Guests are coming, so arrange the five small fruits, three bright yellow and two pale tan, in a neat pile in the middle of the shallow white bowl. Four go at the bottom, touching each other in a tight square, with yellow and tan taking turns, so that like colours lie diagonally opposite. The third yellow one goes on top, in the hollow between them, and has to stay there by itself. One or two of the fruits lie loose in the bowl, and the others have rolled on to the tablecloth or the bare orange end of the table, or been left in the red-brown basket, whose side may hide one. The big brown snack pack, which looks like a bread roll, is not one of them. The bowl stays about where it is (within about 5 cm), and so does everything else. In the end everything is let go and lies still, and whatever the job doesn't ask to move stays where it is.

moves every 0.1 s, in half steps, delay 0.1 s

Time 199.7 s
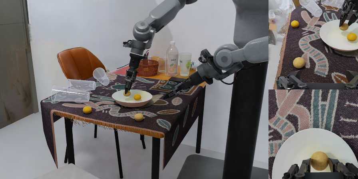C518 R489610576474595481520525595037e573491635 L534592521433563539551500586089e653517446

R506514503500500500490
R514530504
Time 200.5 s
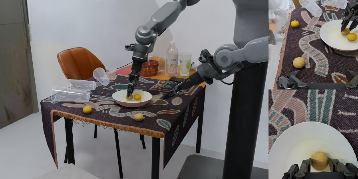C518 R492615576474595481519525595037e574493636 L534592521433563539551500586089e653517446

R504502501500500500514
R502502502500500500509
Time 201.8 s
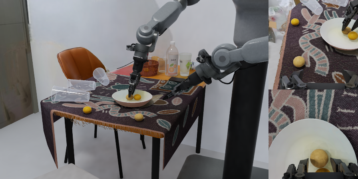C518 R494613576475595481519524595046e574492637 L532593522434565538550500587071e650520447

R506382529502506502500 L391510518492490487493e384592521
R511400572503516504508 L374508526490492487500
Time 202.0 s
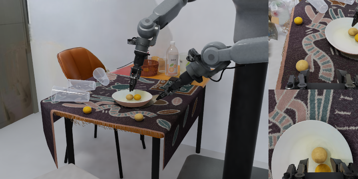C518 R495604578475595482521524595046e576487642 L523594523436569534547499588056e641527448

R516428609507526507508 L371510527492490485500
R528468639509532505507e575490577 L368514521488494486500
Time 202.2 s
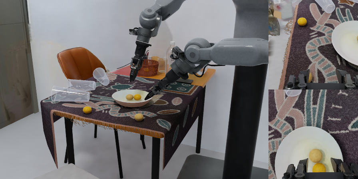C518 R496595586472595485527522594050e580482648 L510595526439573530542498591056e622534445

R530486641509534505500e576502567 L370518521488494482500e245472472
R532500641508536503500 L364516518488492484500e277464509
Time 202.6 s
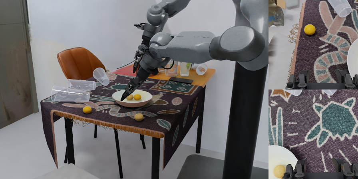C518 R502592613467594499547517586054e593480660 L485598531448582522537498593056e574529441

R531498643512536502500 L367514515490490485500e345444560
R529498643510536501500 L382516507490490485500e365438559
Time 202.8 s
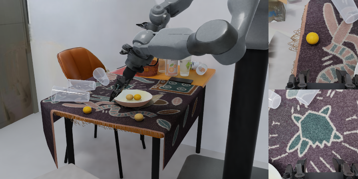C518 R505592627466594508557514581054e599480664 L473600535453586519534498594056e559526447

R532498641510536501500e553502527 L391512502491490489500
R531498645512536502500e547506522 L423520502493494491500
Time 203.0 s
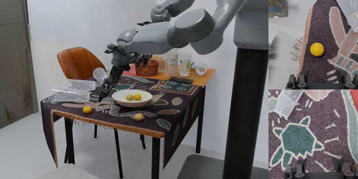C518 R508592641467593515567512574054e603479667 L461601536457589515531499595056e546520453

R530500641510536501500 L445522505495496493500e448470545
R530500641510536499500 L472516498
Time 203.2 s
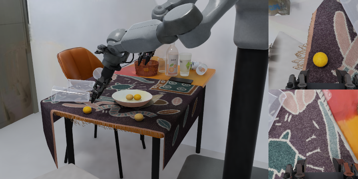C518 R512592655469592523575509565054e608480669 L455603537459590513529500596056e539517458

R531498643510536499500 L488506496
R530496641510536497500 Le485476494
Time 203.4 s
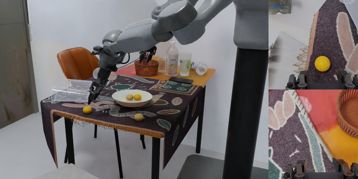C518 R515592669472591530583507556054e611480670 L452604536460591511528501596056e537515460

R530498641510538497500 Le481468493
R526500641512536498500 L497498496
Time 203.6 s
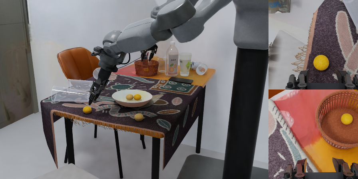C518 R518592683478590536589504545054e612480671 L452604537460591512528500596056e536513460

R528504637510536497500e497524494
R519524614508528497500e487536488
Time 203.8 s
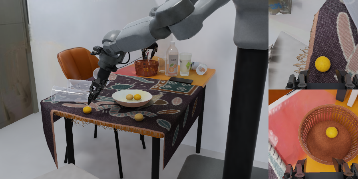C518 R522592697484589543594501534054e612481671 L452604536460591511528501596056e535512460

R510546590504522499500 Le476462495
R503558553502510498500 Le474456495
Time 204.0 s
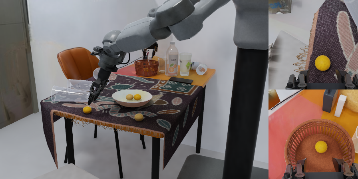C518 R524594709488588547597500525054e611484669 L452604537460591512528500596056e534511460

R496554530 L495496493
R493534505
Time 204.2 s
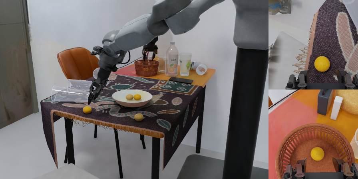C518 R524600714490587548598499522054e608487667 L452604537460591511528501596056e532508460

R496514497
R497500496
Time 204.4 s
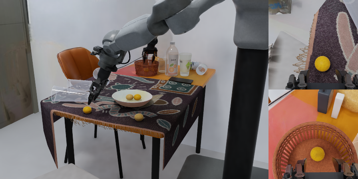C518 R524603714490587548598499522054e607489666 L452604537460591511528501596056e532508460

R496498497
R496498497
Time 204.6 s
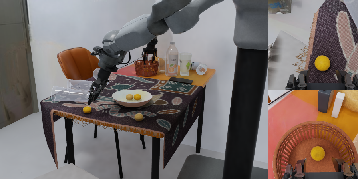C518 R524603714490587548598499522054e607489666 L452604536460591511528501596056e532507460

hold
hold
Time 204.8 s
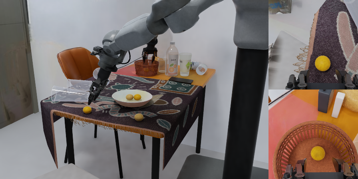C518 R524603714490587548598499522054e607489666 L452604536460591511528501596056e531507460

hold
hold
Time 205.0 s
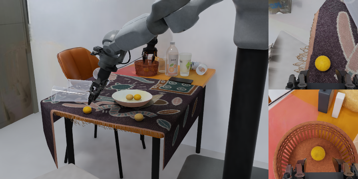C518 R524603714490587548598499522054e607489666 L452604536460591511528501596056e531507460

hold
L490518503
L481536508
L477546507
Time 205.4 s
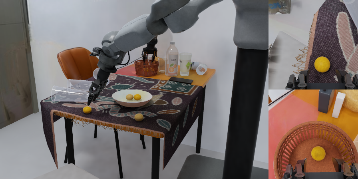C518 R524603714490587548598499522054e607489666 L451606537460591512528500596056e531507461

L475546507e483498540
L480536501e481492534
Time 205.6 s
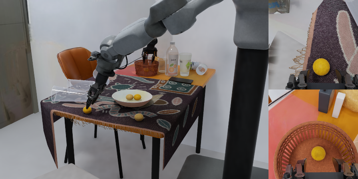C518 R524603714490587548598499522054e607489666 L449611539460591512528500596056e530508465

L482524498
L490514499500500500475
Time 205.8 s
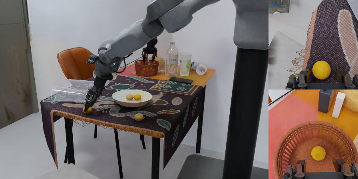C518 R524603714490587548598499522054e607489666 L447614539460591512528500596056e528508468

L496506501500500500475
L500500500500500500482
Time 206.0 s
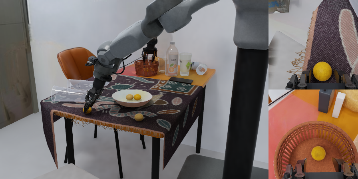C518 R524603714490587548598499522054e607489666 L446615539460591512528500596043e528508469

L502500502500500500493
L500500502500500500494
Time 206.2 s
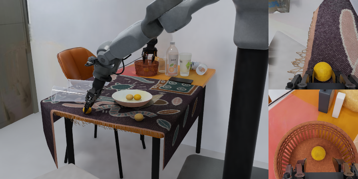C518 R524603714490587548598499522054e607489666 L446615538460591512528500596037e528508469

L500500500500500500494
L506478501500500500504
L510456499
L534434515500514500500
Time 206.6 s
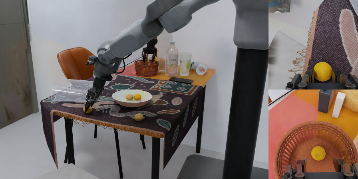C518 R524603714490587548598499522054e607489666 L447613538460591511528500596037e528507467

L557426528500526500500e495448447
L588450550502540500500e494450453
